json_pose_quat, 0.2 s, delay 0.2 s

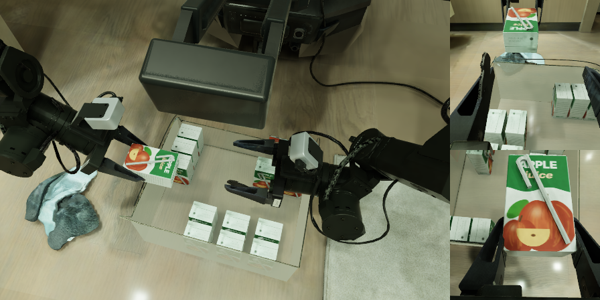R 304 -165 242, 0 79 -61, 100 2 2, 51. L 280 2 254, 3 -100 -1, -100 -3 1, 79. Camera 556 42 768, -50 -11 -86, -21 98 0
{"right": {"position": [0.304, -0.165, 0.242], "rotation": [0.306, -0.625, -0.645, -0.316], "gripper": 0.051}, "left": {"position": [0.280, 0.002, 0.254], "rotation": [0.494, 0.511, -0.491, 0.503], "gripper": 0.079}}

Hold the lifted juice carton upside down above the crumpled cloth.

{"right": {"position": [0.279, -0.071, 0.235], "rotation": [0.451, -0.544, -0.555, -0.438], "gripper": 0.036}, "left": {"position": [0.280, 0.002, 0.255], "rotation": [0.494, 0.511, -0.491, 0.504], "gripper": 0.080}}
